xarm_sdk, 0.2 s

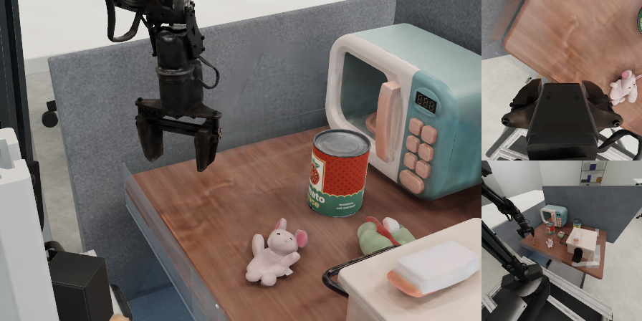R 173 230 76, -1 -6 -100, 70 -72 4, 56. Camera 12 -352 423, 32 80 -51, 93 -37 0
arm.set_servo_cartesian([173.2, 229.7, 76.1, 177.9, 2.9, 44.0])
arm.set_gripper_position(850)

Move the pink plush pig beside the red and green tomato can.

arm.set_servo_cartesian([190.6, 200.0, 73.3, 178.2, 2.4, 44.1])
